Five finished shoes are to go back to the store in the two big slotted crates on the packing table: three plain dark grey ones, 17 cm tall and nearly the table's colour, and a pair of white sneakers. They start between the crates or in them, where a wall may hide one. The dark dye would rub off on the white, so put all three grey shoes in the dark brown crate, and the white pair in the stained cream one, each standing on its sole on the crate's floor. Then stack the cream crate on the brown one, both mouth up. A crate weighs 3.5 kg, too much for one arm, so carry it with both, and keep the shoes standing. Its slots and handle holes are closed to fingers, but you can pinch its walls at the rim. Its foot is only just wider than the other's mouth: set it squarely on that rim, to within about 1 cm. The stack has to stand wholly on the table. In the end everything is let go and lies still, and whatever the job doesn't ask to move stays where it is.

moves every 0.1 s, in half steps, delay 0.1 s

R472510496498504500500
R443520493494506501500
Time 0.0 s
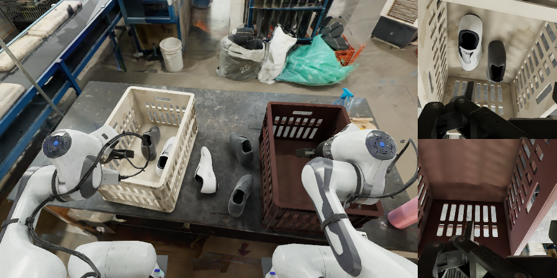C553 R590678364500587550400499503088e572636213 L409680365501588548400500502088e420637215

R419528489492510501500
R402532486488512501500
R398534485488514503500
R400532483486516503500
R402534484486516503500
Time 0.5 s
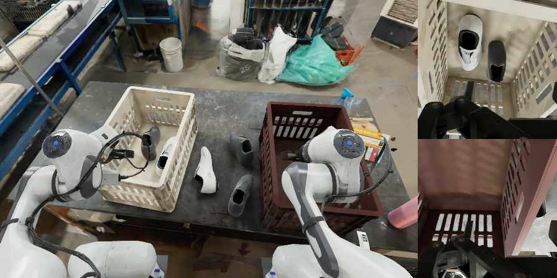C553 R577684362505589544400501508088e571635214 L409680365501588548400500502088e420637215

R402538484484516503500
R404540486484516503500
R405542488484518503500
R403542488484518503500
R405540488484518503500
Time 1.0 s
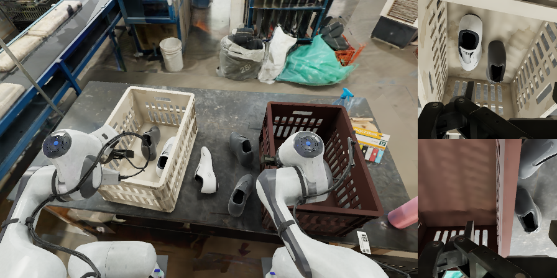C553 R561691360509592537402503518088e569633216 L409680365501588548400500502088e420637215

R405542490484518501500
R405546490482518502500
R407548490482518502500
R411556490482518502500
R415562491482518502500
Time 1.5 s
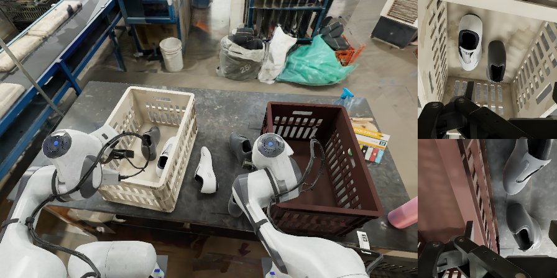C553 R546700358515595529404506528088e565628222 L409680365501588548400500502088e420637215

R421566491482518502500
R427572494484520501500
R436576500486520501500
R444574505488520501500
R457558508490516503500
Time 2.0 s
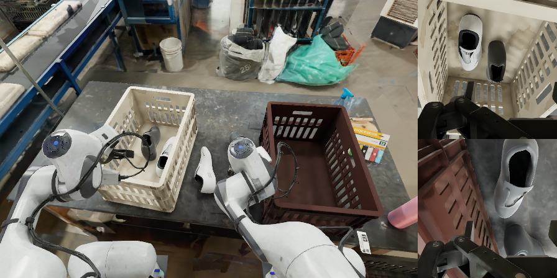C553 R534714354520596519408512536088e562621232 L409680365501588548400500502088e420637215

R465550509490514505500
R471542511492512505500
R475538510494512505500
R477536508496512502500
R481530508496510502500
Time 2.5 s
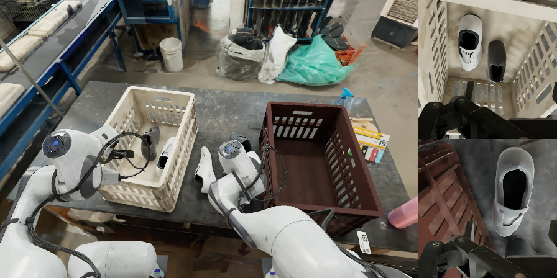C553 R530723354522597512410515541088e558617242 L409680365501588548400500502088e420637215

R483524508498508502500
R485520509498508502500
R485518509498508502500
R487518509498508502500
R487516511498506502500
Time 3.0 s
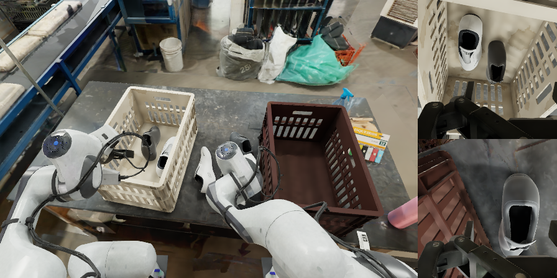C553 R528728354522597509412516544088e557615247 L409680365501588548400500502088e420637215

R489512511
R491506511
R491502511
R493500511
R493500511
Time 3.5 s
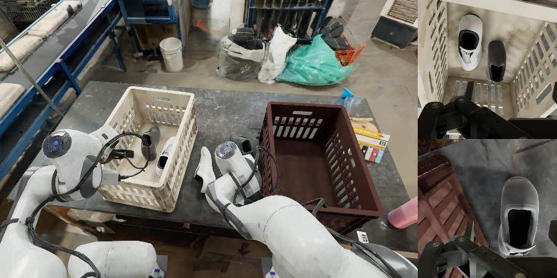C553 R528730354522597508412516544088e556615249 L409680365501588548400500502088e420637215

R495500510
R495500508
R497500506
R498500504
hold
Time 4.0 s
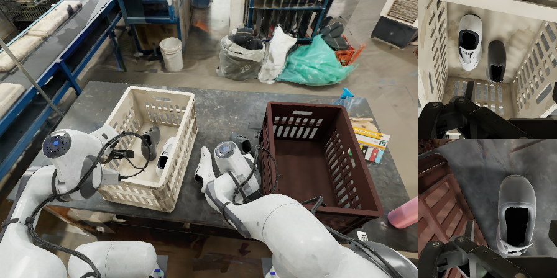C553 R527730355521597508412515546088e556615250 L409680365501588548400500502088e420637215

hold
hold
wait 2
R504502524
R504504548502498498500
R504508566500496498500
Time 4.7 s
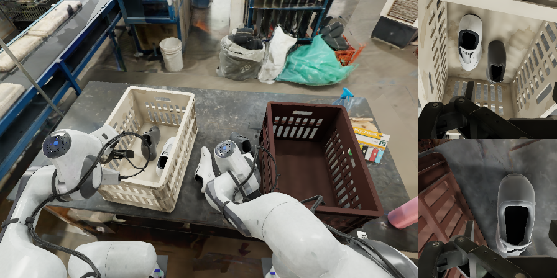C553 R527730357522597509412515546088e556614252 L409680365501588548400500502088e420637215

R501512576
R499528576496496502500
R498540574494496503500
R503566552494498505500
R507586532494500505500
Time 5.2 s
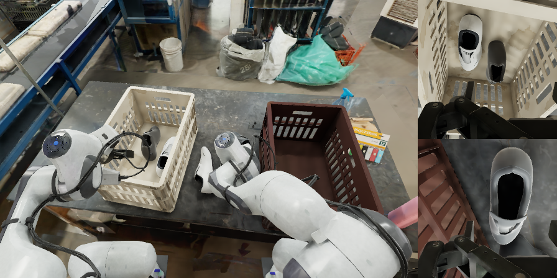C553 R529732370524597511412517544088e555612266 L409680365501588548400500502088e420637215

R505578514
R506574503
R508570499
R510560497
R510556495
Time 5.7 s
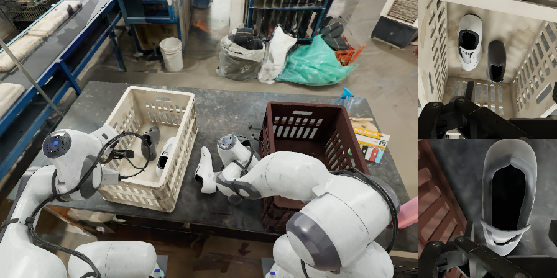C553 R531745374522597510411516543088e560611284 L409680365501588548400500502088e420637215

R509544493
R507534491
R505520492
R505512492
R505504494
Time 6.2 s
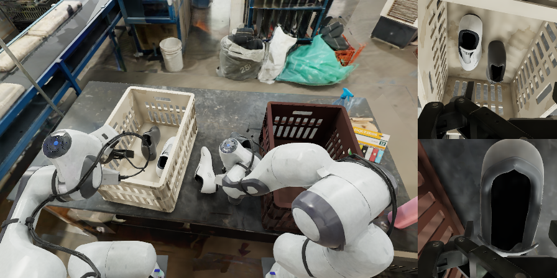C553 R531752375521597509411515543088e565611293 L409680365501588548400500502088e420637215

R507502493
R507502493502498498460
R507502493502498498460
R507502493502498498460
R507502493502500498460
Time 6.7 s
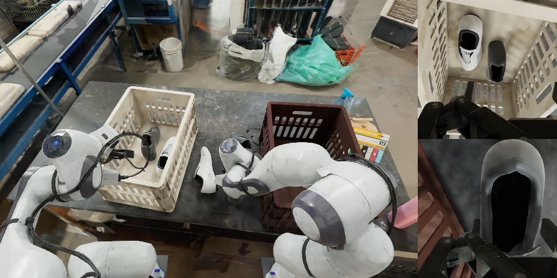C553 R531752375521597509411515543070e565611293 L409680365501588548400500502088e420637215

R507504493500500498460
R509504493500500498460
R509504493500500498460
R509504493
R509504493
R509504493
R509504493
R509498493 L500514526496500500500
R509490493 L501530552494500501500
R509482493 L499542576490500501500
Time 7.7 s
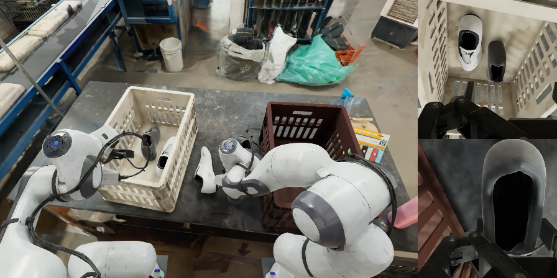C553 R531752375521597509411515543067e565611292 L409680366501588548400500502088e420635217

R509462493 L500552594486502501500
R509442493 L501554604482502500500
R512422495 L501550608480502500500
R516398497503496492490 L500546612480502500500
R514380499505496492490 L500544612480500500500
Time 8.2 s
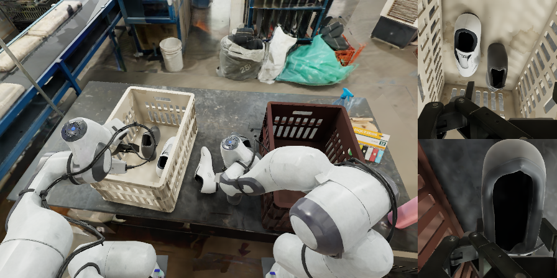C553 R530748374518598506411514543066e563611288 L409690379500591541400499503088e419622233

R510368501507494493490 L500544610480500500500
R506364501508494495490 L500544610482500498500
R504364500506492497490 L502544610482500498500
R504366498504492498490 L502544610482500498500
R502368496502492500490 L502546610482500498500
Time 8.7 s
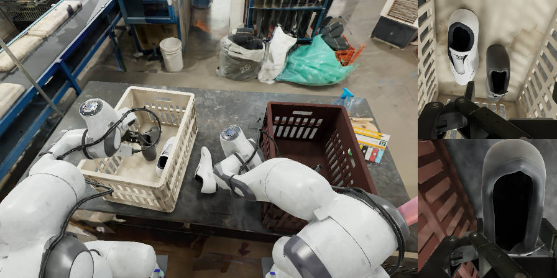C553 R533731375522597509411516542066e557611272 L408699395500595530400498503088e418611259

R500370496500494502490 L502546610482500498500
R496372496500492504490 L501546606482500498500
R496372496499492506490 L501546604482502498500
R496372496499492506490 L501546602480504498500
R495374494499492506490 L501546602480504498500
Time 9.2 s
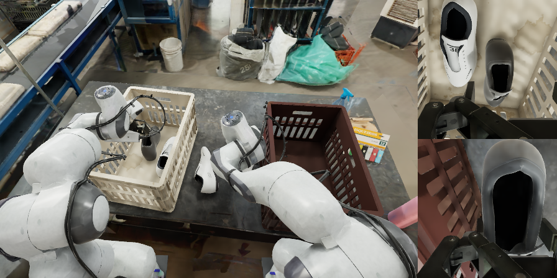C553 R535713377523597510410518540066e556612262 L409708411499598520400499502088e419609284

R496374496499492506490 L499546602480504498500
R496374496499490508490 L499548604482504498500
R496376496499490508490 L499548604482506498500
R498376502499490508490 L500558596482506498500
R502378504499490508490 L500566588480506498500
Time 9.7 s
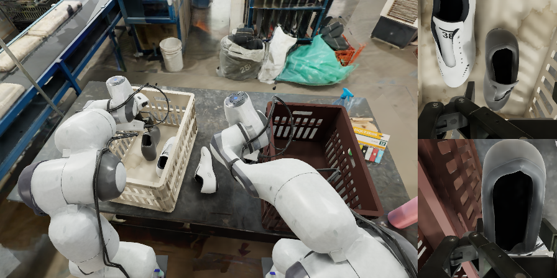C553 R537694381523597511409518538066e556612259 L408719429499600508400499503088e421616309

R505380508499490508490 L499570582480506498500
R514384517499488506490 L499548560486504497500
R522388526499488506490 L498526542492504497500
R527396532496488504490 L498504524496504496500
R536414547496490504490 L499490512
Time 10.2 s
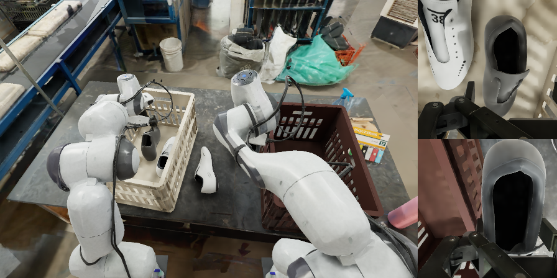C553 R540679384521597513408515536066e558612260 L409729438498600500400498504088e422624324

R544430562494488503490 L499486506
R544446570494488505490 L498488504
R551462574494488505490 L496492502
R555470576494488505490
R557474573494488505490
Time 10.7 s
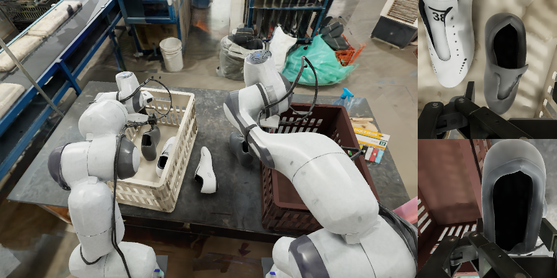C553 R550671396521597513407515533066e561610269 L408727439500600500400500505088e422624325

R562476567496488504490 L502504502
R568474562498488504490 L502504502
R569474556498488504490 L502504502
R576474540500488502490 L502504502
R580474523500488502490
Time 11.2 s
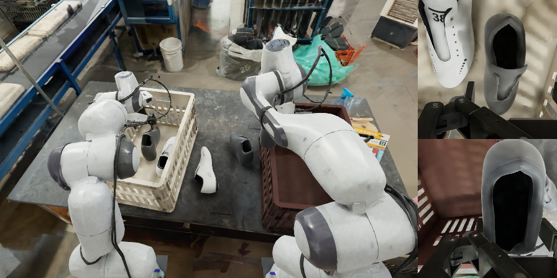C553 R563671405519597511406515531066e565609278 L408727438500600499400500505088e422624325

R577474511502488502490
R556474503502488502490
R544478494502488502490
R533484487502490502490
R529488483504490502490
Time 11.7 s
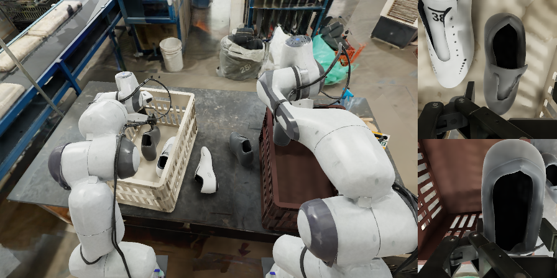C553 R576670407519598511405515528066e567609280 L408728439500600499400500505088e422625325

R526488480504490502490
R524486478504490502490
R520482474504492502490
R516480475504492502490
R512478475506492501490
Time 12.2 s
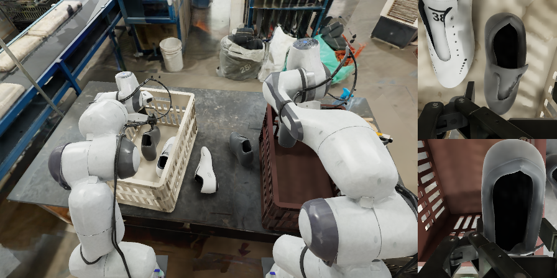C553 R581672406519598510405516527066e567609279 L408728439500600499400500506088e422625325

R512478477506492503490
R510478477506492503490
R504478480504492504490
R498478482504492504490
R495478484504492504490
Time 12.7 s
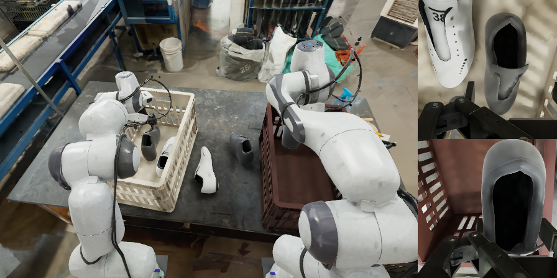C553 R585672405520597511405516527066e567609277 L408728439500600499400500506088e422625325

R493478487504492504490
R493476487505492506490
R493476487505494506490
R493478487505494506490
R493486489504496504490
R493494493
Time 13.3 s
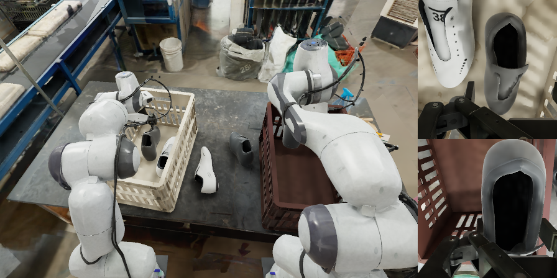C553 R584670404518598513404515524066e566609275 L408728439500600499400500506088e422625325

R494502499
R496506502
R497506506
R499504506
R499502506
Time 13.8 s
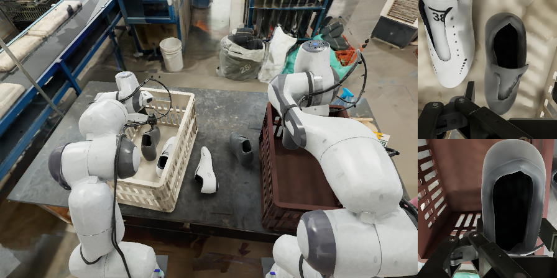C553 R584670402518597514404514524066e565609273 L408728439500600499400500506088e422625325

R499500506
R499500506
R499500506
R499500506
R499500506
R522520504
R544540502498498500490
R562556499
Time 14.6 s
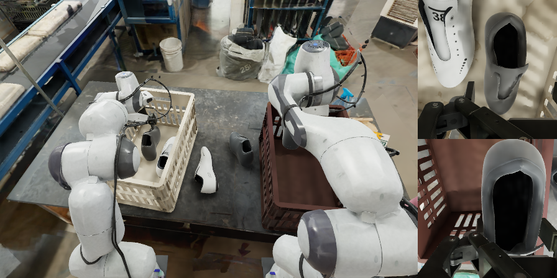C553 R585670403517597514404514523066e566609273 L408728439500600499400500506088e422625325

R570570496498496500490
R572576496
R566574496500496498490
R564574496500494498490
R564576498500494496490
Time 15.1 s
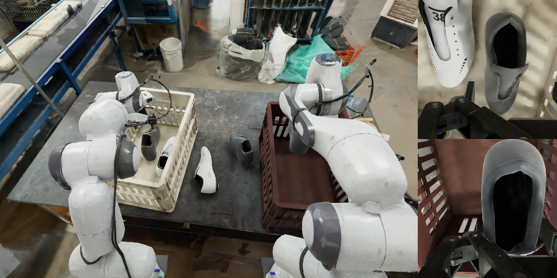C553 R597684404515598514403512521066e569609276 L408728439500600499400500505088e422625325

R562574499500494496490
R562576501500496496490
R562578503500496496490
R562576503498494496490
R563578505497494494490
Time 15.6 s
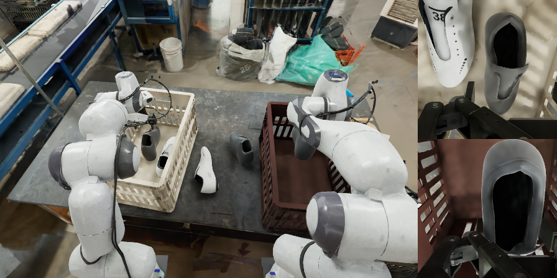C553 R606697405513598515402510519066e572609280 L408728439500600499400500505088e422625325

R563580507497494494490
R563578507499494492490
R561580507497494492490 L500516498
R561580507497494492490 L498534498500502502500
R559578507497492494490 L498546498500504502500
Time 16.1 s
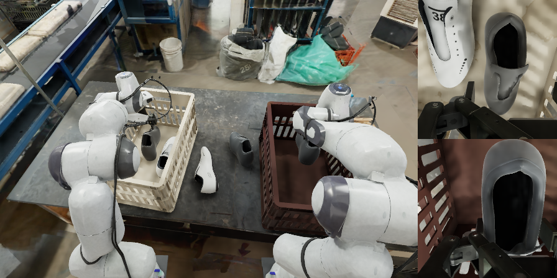C553 R615712407513598516402510517066e577610288 L408728439500600500400500505088e422625326

R559578509499492494490 L500560500
R559580509499492494490 L500568500
R557578509497492494490 L500568502
R555580509497492494490 L500562502
R553580511497492494490 L500556502
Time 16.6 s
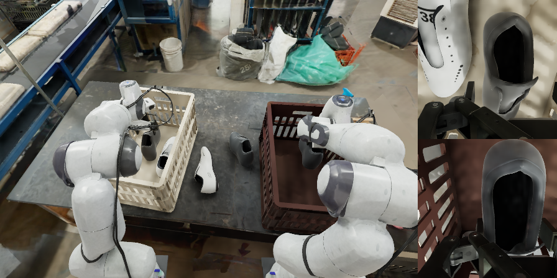C553 R625727409513598516402510514066e583613297 L408739438499600500400499505088e422627329

R554576515499492494490 L500548502
R539570513498494496490 L502542502
R527564510498496496490 L502538502
R515556507498496496490 L502530502
R508548505500496496490 L502522502
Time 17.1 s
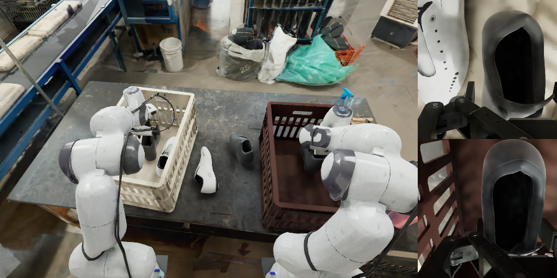C553 R631742411512598516401511512066e590617306 L408749438498600499400498506088e423630332

R506536503 L502512502
R506526501 L502504502
R506514499
R504506498
R504500498499500494522 L500500500502504496460
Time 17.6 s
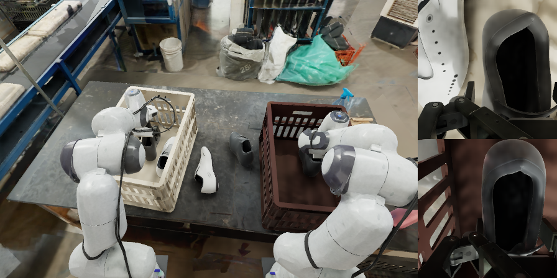C553 R632749412512598516401510511066e592619310 L408751439498600499400498505088e423631333

R504498498499500494522 L500500500502504496460
R502498498500500496522 L498500500500504498460
R500498498498500496518 L500500498500502498460
R497502492498500496505 L502500498500502500460
R497506490 L502500498500502500460
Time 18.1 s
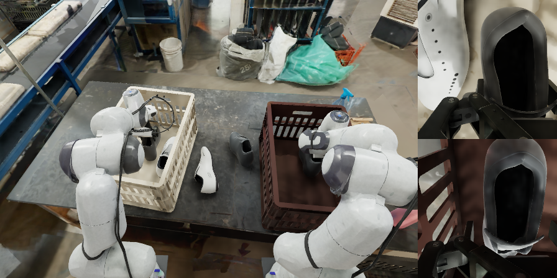C553 R633748413514597517401512510088e592620311 L408751439500600500400500507067e422631333

R495506490 L502500498498500500460
R493506491
R493506491
R495504492
R496500496
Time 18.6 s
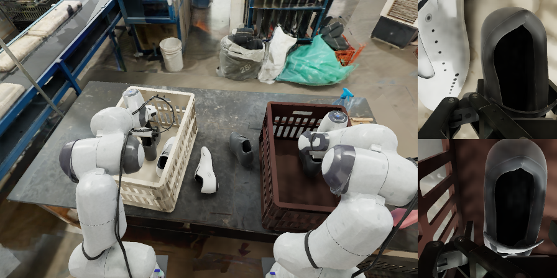C553 R633749412515598516401513510088e592619311 L408751439500600500400500507067e422631333

hold
R495468492 L502492496
R495440484500500502500 L504484496500500500490
R494416476 L505476494
R495386460502498504500 L513446491502500498490
